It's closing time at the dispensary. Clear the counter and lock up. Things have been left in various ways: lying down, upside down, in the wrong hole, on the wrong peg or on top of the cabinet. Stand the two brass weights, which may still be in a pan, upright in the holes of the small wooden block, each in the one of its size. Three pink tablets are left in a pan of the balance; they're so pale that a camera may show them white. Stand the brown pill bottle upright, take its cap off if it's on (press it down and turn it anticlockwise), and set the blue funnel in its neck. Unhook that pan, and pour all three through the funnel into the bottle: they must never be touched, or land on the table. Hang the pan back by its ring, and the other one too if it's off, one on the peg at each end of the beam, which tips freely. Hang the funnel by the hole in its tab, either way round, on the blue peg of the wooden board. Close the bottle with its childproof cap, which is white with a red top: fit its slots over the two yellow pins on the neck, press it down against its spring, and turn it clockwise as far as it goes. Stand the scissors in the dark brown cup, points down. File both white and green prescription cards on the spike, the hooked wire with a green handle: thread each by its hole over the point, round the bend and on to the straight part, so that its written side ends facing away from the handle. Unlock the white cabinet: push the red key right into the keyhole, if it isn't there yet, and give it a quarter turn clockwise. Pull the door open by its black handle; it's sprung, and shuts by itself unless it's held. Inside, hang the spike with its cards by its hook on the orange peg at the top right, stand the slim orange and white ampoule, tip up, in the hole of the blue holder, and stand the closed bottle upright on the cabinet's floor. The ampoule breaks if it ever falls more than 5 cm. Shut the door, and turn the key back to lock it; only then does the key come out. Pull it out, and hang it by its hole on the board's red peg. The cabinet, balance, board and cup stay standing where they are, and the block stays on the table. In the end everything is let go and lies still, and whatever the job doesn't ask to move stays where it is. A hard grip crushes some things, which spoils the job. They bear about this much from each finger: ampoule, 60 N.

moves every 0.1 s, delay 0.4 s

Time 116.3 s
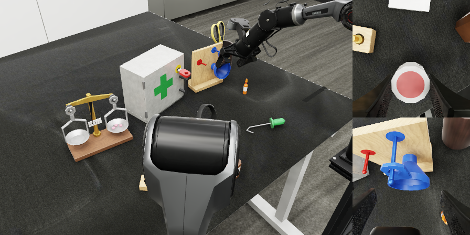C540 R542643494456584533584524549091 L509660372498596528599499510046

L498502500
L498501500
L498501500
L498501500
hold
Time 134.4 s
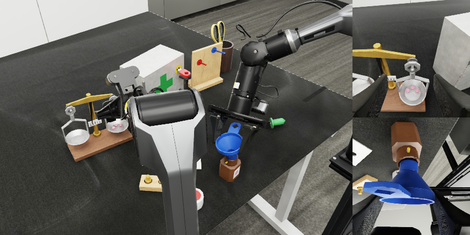C540 R530643392473580447578486439069 L455631426452543577585501552061

R504499504500501511490
R503502504501501509490
R503504504501501508490
R503506503501501506490
R503507503501501504490
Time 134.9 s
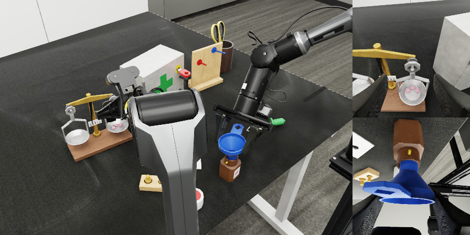C540 R531644392463575445580495440069 L455631426452543577585501552061

R503507503501500503490
R503505504
R501504502500500501490
R499503500
R499503500
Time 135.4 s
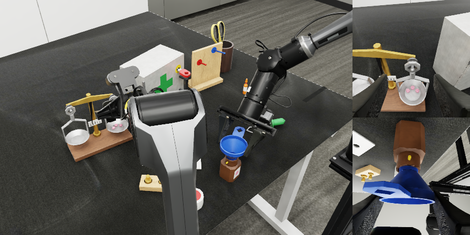C540 R532646392457571444580501439069 L455631426452543577585501552061

R500503501
R500502502
R499502502
R499502502
R500502502
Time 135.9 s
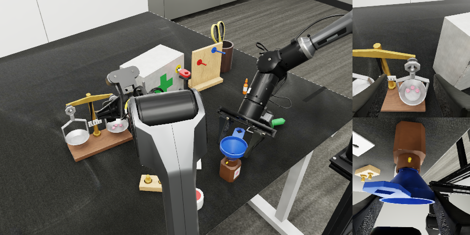C540 R532646392457570444580501440069 L455631426452543577585501552061

R500501502
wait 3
R501501501500501499516
R501501500500501499516
R500500500500500499511
hold
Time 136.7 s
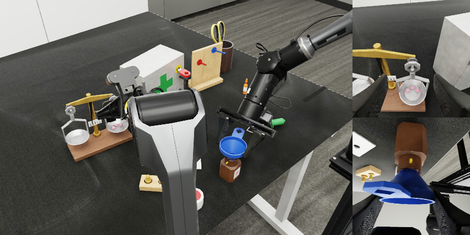C540 R532646392456571444580501439069 L455631426452543577585501552061

hold
hold
hold
hold
hold
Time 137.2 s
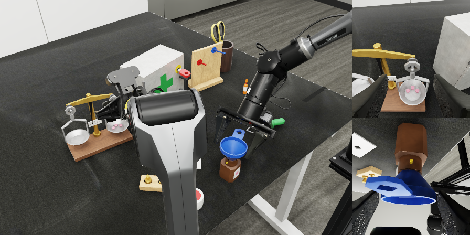C540 R532647392456571445579501439084 L455631426452543577585501552061

hold
hold
hold
hold
hold
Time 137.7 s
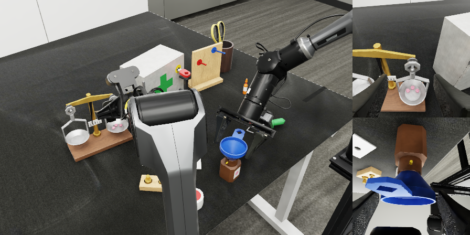C540 R532647393456571445579501439084 L455631426452543577585501552061

L497504508500501501489
L494508514500501501489
L493509516500501501493
L493506516
L493504514
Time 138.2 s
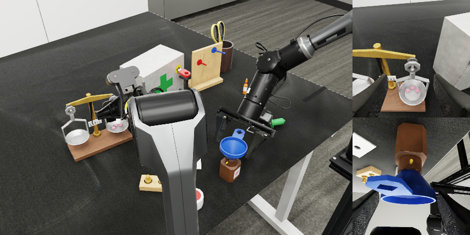C540 R532647392457571445579501439084 L455632426452543577585501552057

L493503512
L494504510
L494504509
L495503509
L496502507
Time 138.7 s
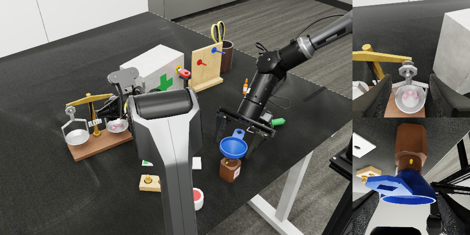C540 R532647392457571445579501439084 L454636432453543577586502552051

L496499505
L496497503501500500500
L496497502
L497498502
L497498502
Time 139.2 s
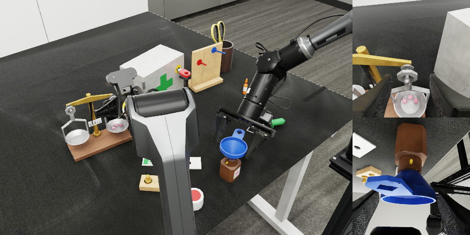C540 R532647392457571445579501439084 L452637434452543577585502552051

L498498503
L498498502
L498498502
hold
hold
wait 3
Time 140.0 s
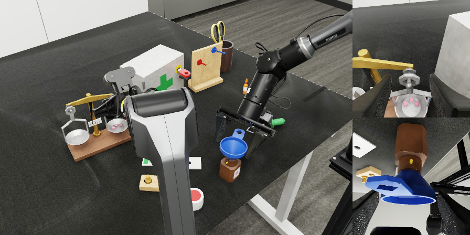C540 R532647392457571445579501439084 L451636434452542577585502552051

hold
L500500500500500500467
L500500500500500500467
L500500500500500500481
L501501500500500500493
L501501500500500500493
L500500500500500500492
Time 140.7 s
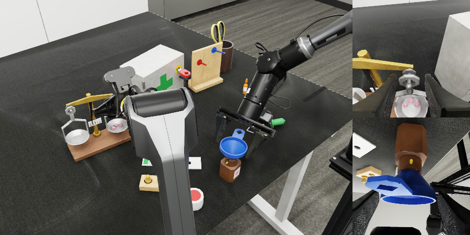C540 R532647392457571445579501439084 L451636434452542577585502552031

L500497499
L500494499
L501492500
L501489500
L501486500
L500484500
L500483500
L500482500
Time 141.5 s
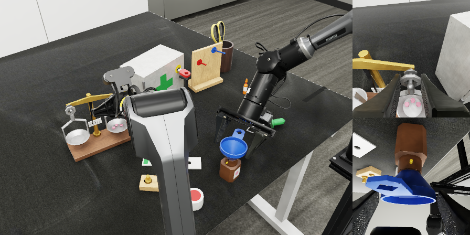C540 R532647392457571445579501439084 L451636434452543577585502552026

L501486498
L503489496
L503492496
L503493497
L502493498
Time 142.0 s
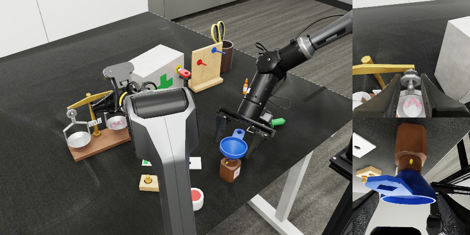C540 R532647392457571445579501439084 L451633434453543577586502552026

L502493498
L502493498
L502493498
L501494499
L500496499
L499498499
